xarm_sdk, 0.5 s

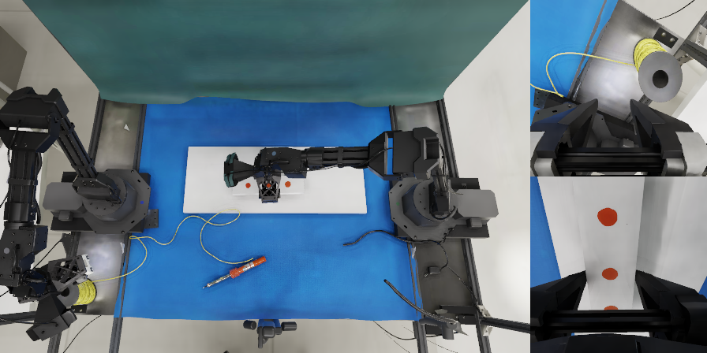R 54 2 61, 0 -1 -100, 100 5 0, 54. L -231 476 168, 1 0 -100, -46 89 0, 37. Camera -233 4 1010, 31 1 -95, 2 -100 0
right.set_servo_cartesian([53.7, 1.5, 60.7, -179.8, 0.8, 92.6])
right.set_gripper_position(705)
left.set_servo_cartesian([-230.9, 476.4, 168.5, -179.8, 0.2, -152.3])
left.set_gripper_position(487)

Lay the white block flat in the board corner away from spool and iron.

right.set_servo_cartesian([60.7, -8.0, 63.8, -179.8, 0.4, 92.7])
right.set_gripper_position(176)
left.set_servo_cartesian([-232.8, 477.3, 167.5, -180.0, 0.5, -147.0])
left.set_gripper_position(484)
